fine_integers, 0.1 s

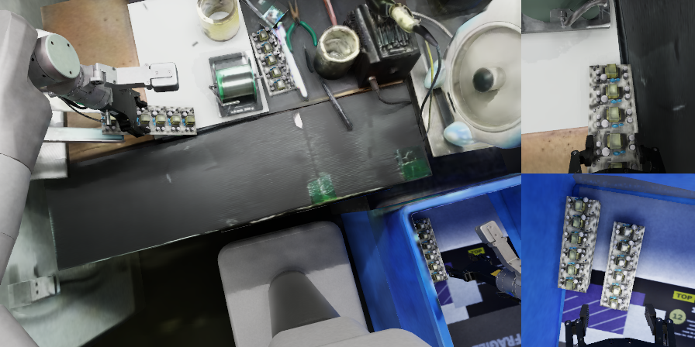R 21 -466 -173, 20 13 -97, 17 -98 -10, 70. L 545 230 92, -3 -21 -98, -100 9 1, 52. Camera 266 38 773, 14 -3 -99, -25 -97 0
2148,-46627,-17294,-29995,-2390,-3255,6953,54505,22954,9192,20106,-21906,1983,5239

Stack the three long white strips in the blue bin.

2117,-46603,-17127,-29964,-2408,-3262,7000,54518,22966,9197,20101,-21929,1973,1116
